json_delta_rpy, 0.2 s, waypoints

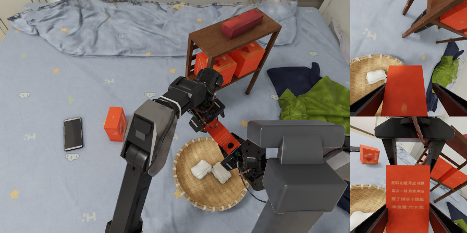R 317 -8 211, 84 23 -49, 48 -74 47, 49. L 381 33 224, 13 -45 -88, 47 -75 46, 71. Camera 0 194 876, 53 -4 -85, -4 -100 2

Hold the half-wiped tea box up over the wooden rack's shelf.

{"right": {"position": {"x": 0.8, "y": -0.9, "z": 3.1}, "rotation": {"roll": 0.9, "pitch": -0.4, "yaw": -0.3}, "grip": 0.05}, "left": {"position": {"x": 0.5, "y": 1.4, "z": -0.5}, "rotation": {"roll": 0.3, "pitch": 0.0, "yaw": -0.3}, "grip": 0.76}}
